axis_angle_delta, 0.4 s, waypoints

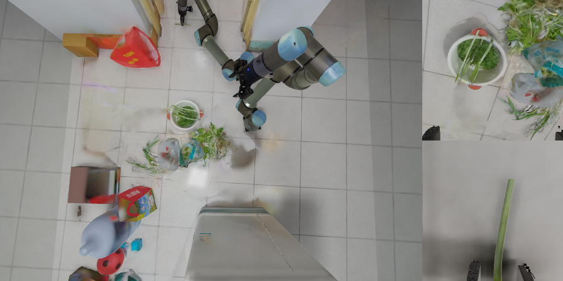R 468 -801 21, 17 -4 -99, 22 98 0, 31. L 259 160 730, 49 -1 -87, -2 100 -2, 88. Camera 402 437 1446, -1 -7 -100, -99 17 0

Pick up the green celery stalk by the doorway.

right position: 0.0 0.0 -0.4; rotation: -0.02 0.56 0.83 0.1; gripper: 3.2
